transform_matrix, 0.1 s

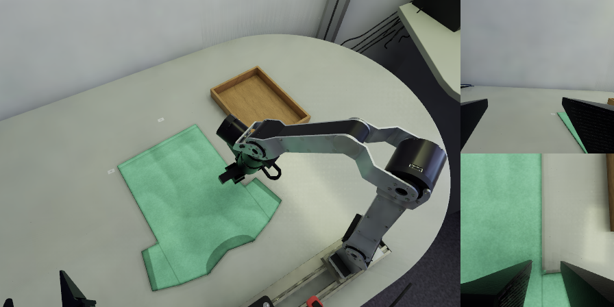R 320 -182 53, 23 2 -97, 6 -100 -1, 33. L 241 291 210, 100 -3 -4, -2 -100 5, 88. Camera 50 14 733, 43 -25 -87, -50 -86 0
right matrix: 0.971 0.058 0.232 0.320 0.054 -0.998 0.022 -0.182 0.233 -0.009 -0.972 0.053; gripper: 0.033
left matrix: 0.037 -0.024 0.999 0.241 0.045 -0.999 -0.025 0.291 0.998 0.046 -0.036 0.210; gripper: 0.088

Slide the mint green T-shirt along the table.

right matrix: 0.975 0.058 0.216 0.323 0.055 -0.998 0.022 -0.176 0.217 -0.010 -0.976 0.050; gripper: 0.032
